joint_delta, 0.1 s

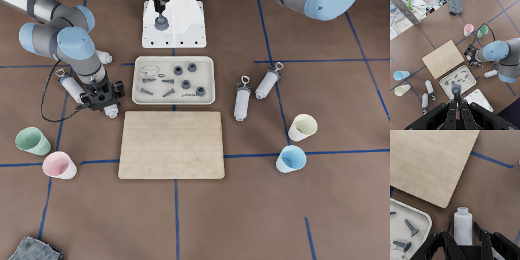R joints 30 -69 98 -78 109 47, 394 -237 18, 1 0 -100, 35 -94 0, 63. L joints -33 -161 -107 -43 -112 -31, 369 -23 405, 0 0 -100, -59 -81 0, 6. Camera 861 11 809, -41 6 -91, 6 100 4

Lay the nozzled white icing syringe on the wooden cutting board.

R500500500500500500459 L501503500497501499494
